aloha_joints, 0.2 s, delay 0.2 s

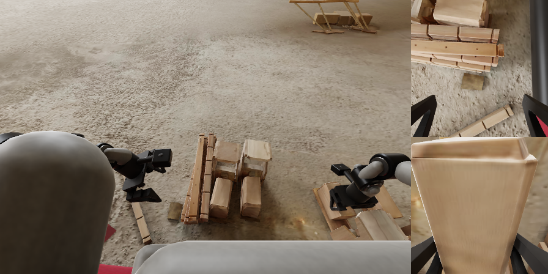R joints -17 65 -38 -90 67 54 5, 375 -396 92, 4 0 -100, 10 -99 1, 59. L joints -14 90 -36 -133 16 11 -46, 370 189 238, 2 -53 -85, -100 -1 -2, 89. Torso joints 14. Base. Camera 65 60 740, 70 0 -71, 0 -100 0
[-0.239, 1.574, -0.624, -2.324, 0.276, 0.185, -0.806, 0.99, -0.299, 1.136, -0.663, -1.566, 1.178, 0.947, 0.088, 0.66, 0.014, 0.000, 0.000, 0.000]

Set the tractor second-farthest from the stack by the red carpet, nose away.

[-0.239, 1.574, -0.624, -2.324, 0.276, 0.185, -0.806, 0.99, -0.294, 1.123, -0.660, -1.553, 1.165, 0.943, 0.080, 0.42, 0.014, 0.000, 0.000, 0.000]
